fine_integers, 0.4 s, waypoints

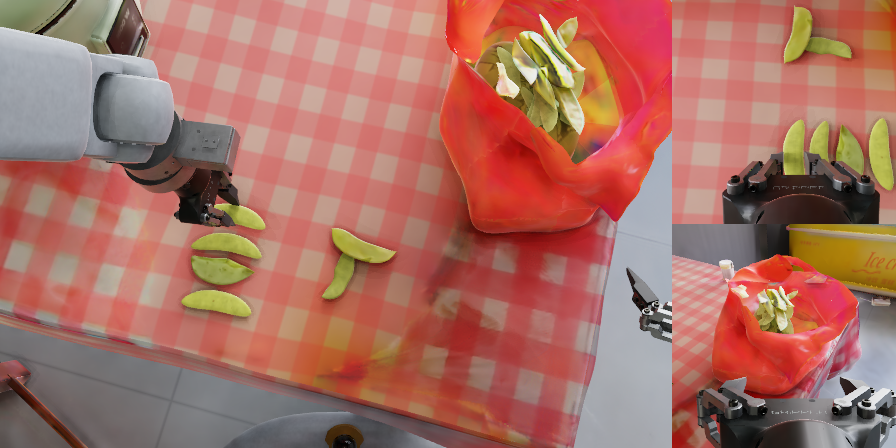R 300 -338 177, 79 22 -58, 26 -96 -1, 102. L 390 140 29, -4 -25 -97, -98 19 0, 24. Camera 96 14 1021, 27 0 -96, 0 -100 0
29982,-33759,17660,-26537,-3462,-13741,10180,38988,14023,2902,18684,-22631,2464,2385

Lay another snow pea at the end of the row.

29982,-33759,17660,-26537,-3462,-13741,10180,38953,14053,1988,18821,-22609,2459,2138
